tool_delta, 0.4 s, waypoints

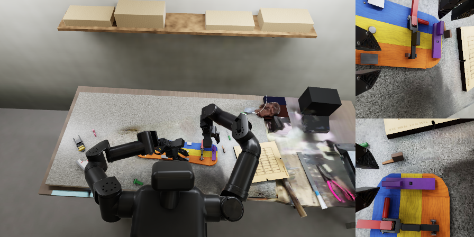R 240 1275 617, 34 94 -4, -94 34 10, 31. L 54 1298 513, 66 75 -6, -8 -1 -100, 32. Camera 1344, 0 85 53, 100 0 0

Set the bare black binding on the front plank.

R498497490500500500510 L507498492501500500501
